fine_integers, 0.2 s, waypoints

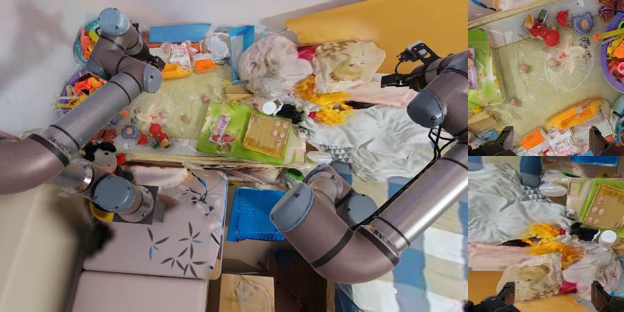R 376 -474 598, 46 4 -89, -3 100 3, 88. L 516 380 436, 30 -2 -95, 30 95 7, 87. Camera -154 8 1295, 34 2 -94, 7 -100 1
37584,-47447,59773,-358,26670,487,8760,51576,38020,43605,4542,28023,347,8708

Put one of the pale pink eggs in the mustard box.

37584,-47447,59774,-358,26670,487,8760,54402,34291,31650,6950,28565,402,8708
